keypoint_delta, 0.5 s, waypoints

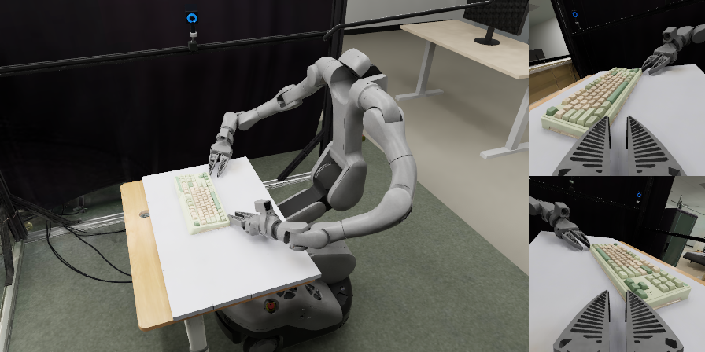R -224 1033 1534, -16 30 -94, -98 -17 11, 28. L -118 1033 1234, -69 30 66, 72 17 67, 28. Camera 1074, 0 56 83, 100 0 0

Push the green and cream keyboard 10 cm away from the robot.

R491497504502499499494497501 L501496489501501502495499494
